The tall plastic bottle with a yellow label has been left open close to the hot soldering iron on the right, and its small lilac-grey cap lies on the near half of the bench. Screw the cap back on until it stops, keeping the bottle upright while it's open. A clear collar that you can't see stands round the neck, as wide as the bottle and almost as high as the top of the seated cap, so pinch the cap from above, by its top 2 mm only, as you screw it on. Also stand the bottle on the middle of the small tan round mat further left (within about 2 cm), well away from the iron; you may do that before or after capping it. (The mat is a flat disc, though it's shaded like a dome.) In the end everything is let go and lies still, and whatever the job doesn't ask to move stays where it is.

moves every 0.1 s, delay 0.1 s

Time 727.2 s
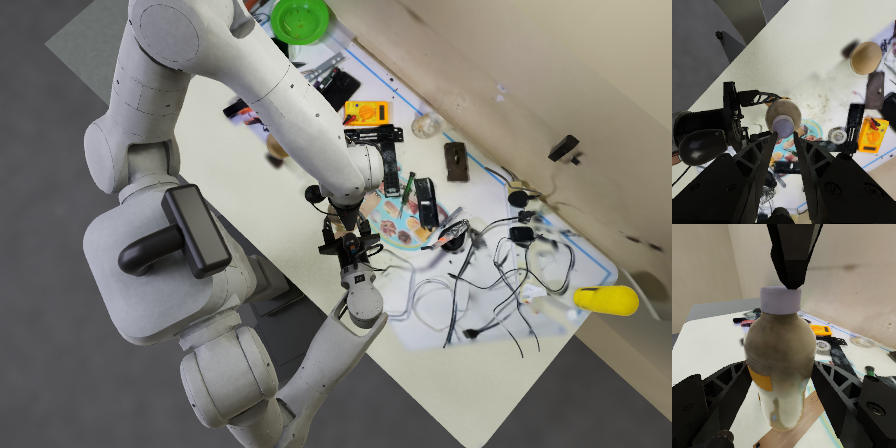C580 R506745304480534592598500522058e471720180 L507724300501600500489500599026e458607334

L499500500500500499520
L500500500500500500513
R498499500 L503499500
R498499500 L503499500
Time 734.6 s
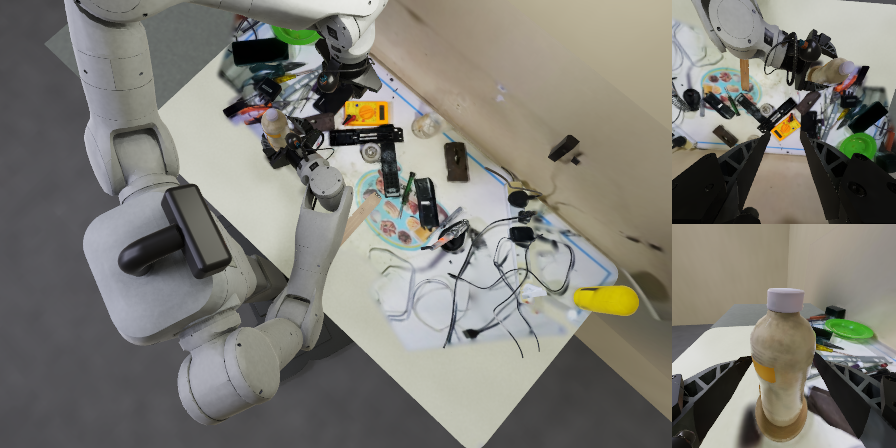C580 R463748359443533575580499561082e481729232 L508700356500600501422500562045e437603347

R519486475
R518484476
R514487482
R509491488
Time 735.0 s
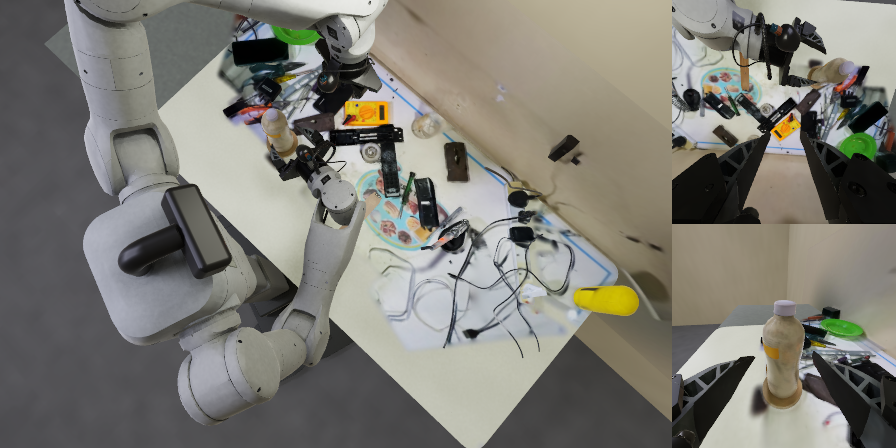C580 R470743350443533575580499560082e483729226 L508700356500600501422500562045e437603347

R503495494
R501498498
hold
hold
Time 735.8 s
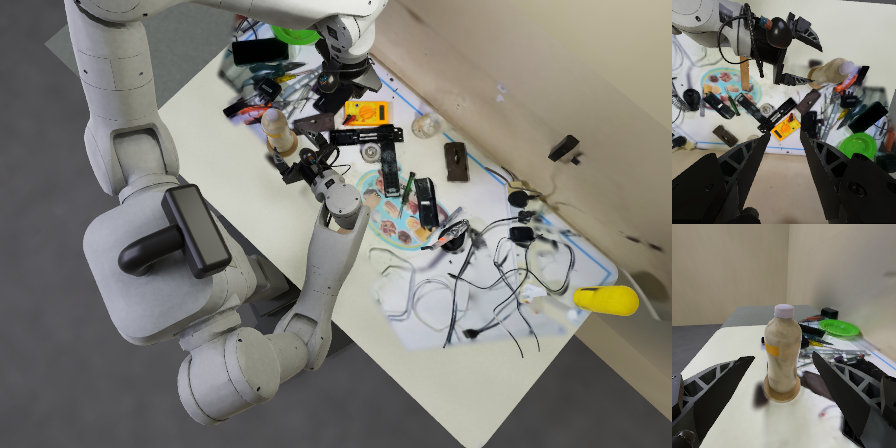C580 R471742348443533575580499560082e484729224 L509700356500600501422500562045e437603347

hold
hold
hold
hold
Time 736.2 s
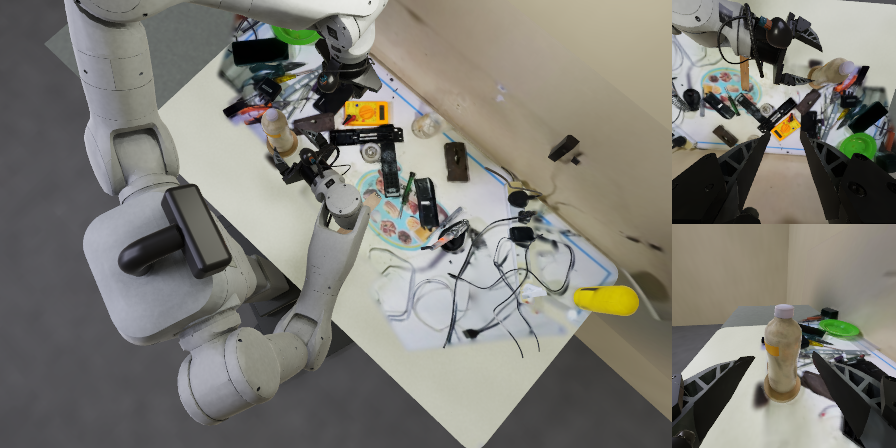C580 R471742348443533575580499560082e484729224 L509700356500600501422500562045e437603347

hold
hold
hold
hold
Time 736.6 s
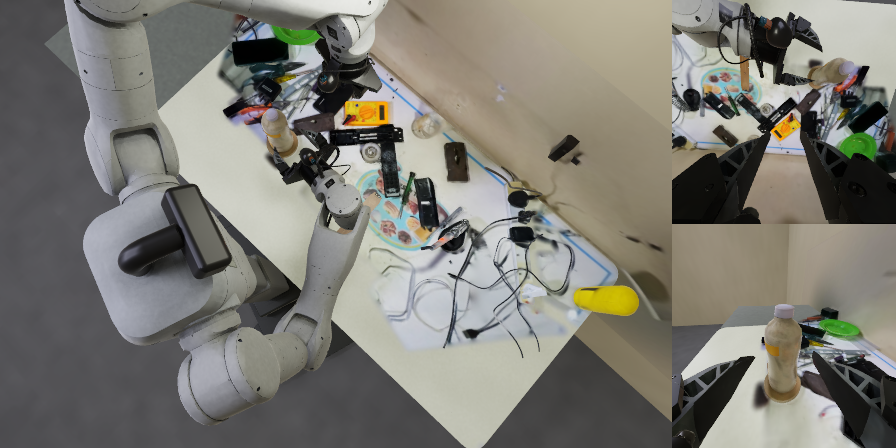C580 R471742348443533575580499560082e484729224 L509700356500600501422500562045e437603347

done
